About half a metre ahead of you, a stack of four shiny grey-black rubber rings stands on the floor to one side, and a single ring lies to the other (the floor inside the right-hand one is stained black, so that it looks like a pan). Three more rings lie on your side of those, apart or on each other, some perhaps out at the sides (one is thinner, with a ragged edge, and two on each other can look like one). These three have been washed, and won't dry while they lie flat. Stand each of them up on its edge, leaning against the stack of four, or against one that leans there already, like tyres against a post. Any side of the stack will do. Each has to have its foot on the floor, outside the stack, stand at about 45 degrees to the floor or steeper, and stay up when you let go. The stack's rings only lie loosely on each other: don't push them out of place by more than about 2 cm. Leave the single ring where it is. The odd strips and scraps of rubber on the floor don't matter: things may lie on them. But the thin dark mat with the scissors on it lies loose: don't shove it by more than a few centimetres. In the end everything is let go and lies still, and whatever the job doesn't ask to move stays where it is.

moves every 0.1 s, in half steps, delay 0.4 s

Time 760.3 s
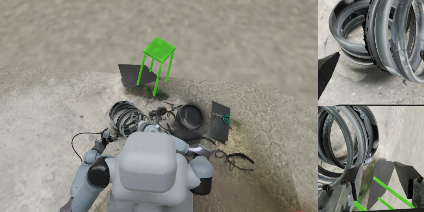C565 R458782354446560559460420545047e578758277 L421808336527560575594501466102e401724197

done
